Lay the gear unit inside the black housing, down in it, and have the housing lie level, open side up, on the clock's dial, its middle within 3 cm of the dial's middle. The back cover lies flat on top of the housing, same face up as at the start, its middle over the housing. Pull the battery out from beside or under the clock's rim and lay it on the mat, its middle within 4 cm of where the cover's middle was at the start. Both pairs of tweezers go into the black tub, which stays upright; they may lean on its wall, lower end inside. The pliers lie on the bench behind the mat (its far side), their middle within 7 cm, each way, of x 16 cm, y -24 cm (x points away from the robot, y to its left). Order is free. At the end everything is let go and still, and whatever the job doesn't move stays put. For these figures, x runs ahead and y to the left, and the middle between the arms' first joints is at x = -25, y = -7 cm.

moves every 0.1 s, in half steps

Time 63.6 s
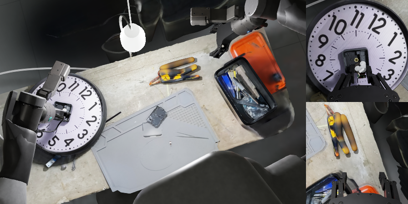C578 R546784354466594501504500600066e616675311 L434796304505598517595500469024e422713216

L486506511500486500490
L488506510500488500490
L494508508498492499490e504500511
L493512505498492499490e499498511
L489510508502494501490
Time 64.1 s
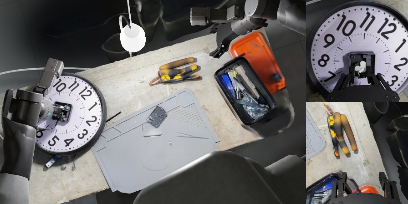C578 R546784354466594501504500600066e616675311 L432798305505599517597499477024e424714218

L492506507
L498504504
hold
hold
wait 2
L498500504
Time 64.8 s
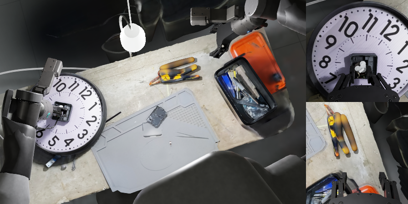C578 R546784354466594501504500600066e616675311 L431799306504598517598500478024e424714218

L498500508
L498498508
hold
hold
hold
hold
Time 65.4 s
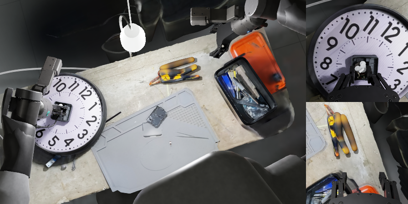C578 R546784354466594501504500600066e616675311 L431799307504598518598500478024e424714219

L500498500500498500534
L500496500500498500534
L519486498498502499528
L537478498497506501509
L549480500498510504500
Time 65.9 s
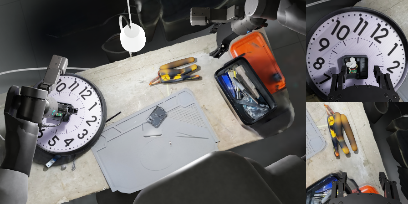C578 R546784354466594501504500600066e616675311 L437796307505599516597499477056e422711220

L556486499498512504500
L557492497499512502500
L557494497498512504500
L569496496497512501500
L567496500499512502500
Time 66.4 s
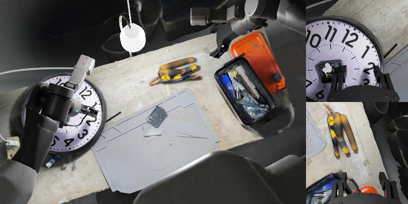C578 R546784354466594501504500600066e616675311 L453795306505599514595499468056e422708226

L568498498499512502500
L571498497497512501500e512492535
L570498499497512501500e514492536
L564496500498514504500
L571498497499512502500
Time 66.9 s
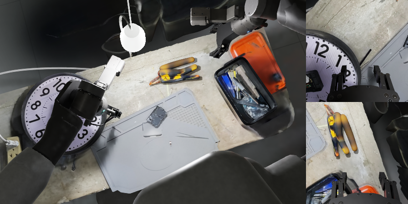C578 R546784354466594501504500600066e616675311 L470795306505599512591500458056e426708234

L571498497499512502500
L572502495497512501500e525498535
L572502498497512501500
L564500500499512502500
L567506495497512501500
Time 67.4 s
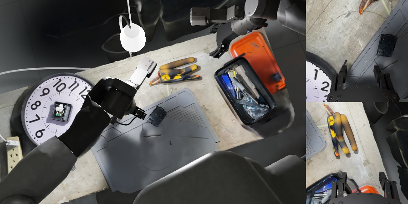C578 R546784354466594501504500600066e616675311 L487795305506599510587500450056e433709241

L568512493497510501500e534494539
L563510495497510501500e533488541
L530504502500508504500
L521512502
L525518499499504502500e518484527
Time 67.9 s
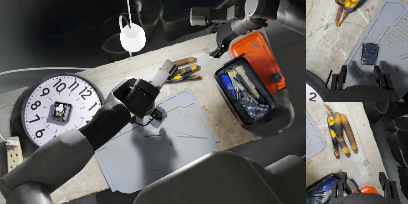C578 R546784354466594501504500600066e616675311 L499797305505599509583500444056e440708248

L529520494e517476533
L514514503501506503500
L511510501
L509510500
L505514498e508480520
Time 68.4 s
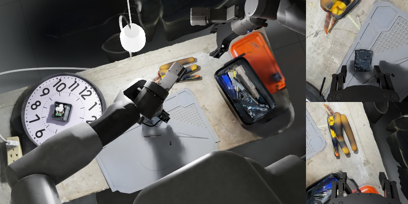C578 R546784354466594501504500600066e616675311 L505801304506600508581500442056e444705253

L504518495e507476521
L496514505
L500512500
L501506498
L502504496
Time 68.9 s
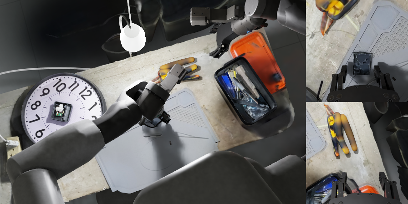C578 R546784354466594501504500600066e616675311 L505804304505600508581501442056e445702256

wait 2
L503510495498504499500
L504516495498506499500
L502516496499506502500
L502512496
L502512496
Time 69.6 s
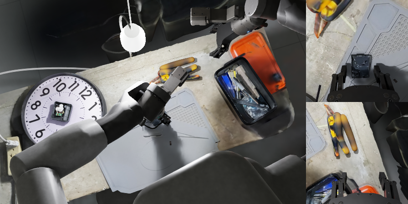C578 R546784354466594501504500600066e616675311 L506807304505600507579500439056e447702256

L502514496500502500500e505492509
L500514496e506492510
L495506502
L496502503
hold
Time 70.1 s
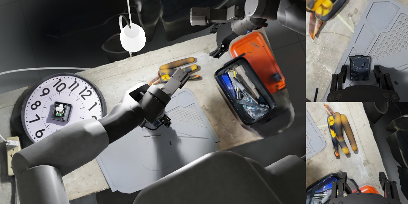C578 R546784354466594501504500600066e616675311 L506809303506600507578500438056e448702257

hold
hold
L497500501500500500460
L497500501500500500460
L497500501500500500460
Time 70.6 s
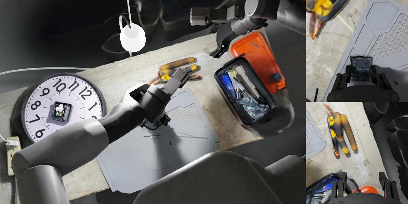C578 R546784354466594501504500600066e616675311 L506809303506600507578500438039e447701257

L497500501500500500461
L495476502500500500461
L493454501500498500461
L476430504501494498490
L456420503501492498490
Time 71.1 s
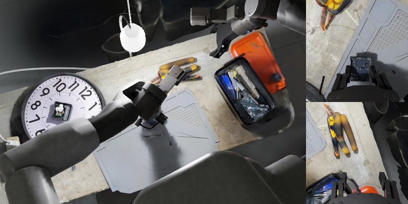C578 R546784354466594501504500600066e616675311 L501799303505600507580500440039e441698256

L438438508502488501490
L437462507501488498490e449456491
L434474503501488498490e453452492
L455482505501492503490
L456492503500492500490
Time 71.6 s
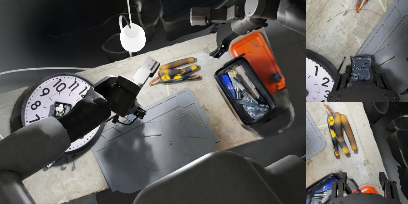C578 R546784354466594501504500600066e616675311 L487791304505600508586500449039e429689253

L445494500499490497490
L424494505500486500490e464472482
L458496504500492500490e482472496
L456496503501492503490
L444498501500488500490
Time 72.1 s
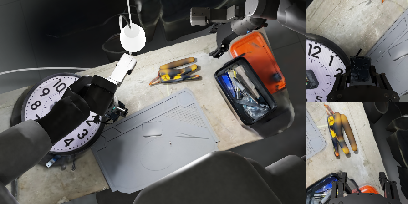C578 R546784354466594501504500600066e616675311 L473791305504600508590500457039e423685250

L428498501500484500490
L454498502500490500490
L456498503500492500490
L441498502500490500490
L423498502500486500490e478478480
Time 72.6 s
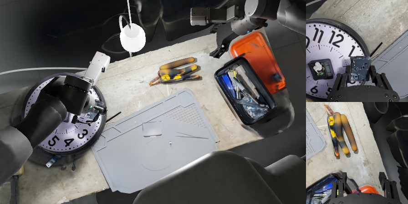C578 R546784354466594501504500600066e616675311 L458791305503600508594500467039e417682244

L454498502500490500490e488480492
L454498504500492500490
L441500502500490500490
L428500502501488503490
L457500501500494500490
